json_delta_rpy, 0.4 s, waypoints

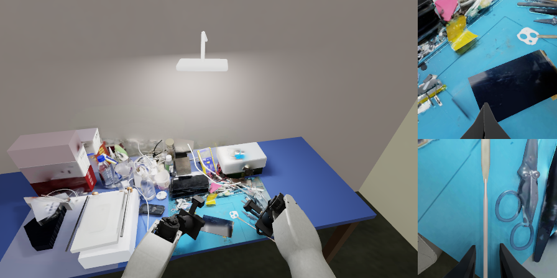R 620 -137 14, 16 19 -97, 79 -61 1, 23. L 632 108 60, 60 -44 -67, -59 -81 0, 0. Base. Camera 155 60 807, 81 2 -59, 2 -100 -1

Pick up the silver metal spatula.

{"right": {"position": {"x": 2.0, "y": 0.1, "z": -0.8}, "rotation": {"roll": 0.6, "pitch": -0.1, "yaw": -0.2}, "grip": 0.27}, "left": {"position": {"x": 13.2, "y": -5.7, "z": -10.7}, "rotation": {"roll": 0.0, "pitch": 0.3, "yaw": -0.9}}, "base": {"forward": -0.1, "left": 0.0, "turn_left": 0.0}}
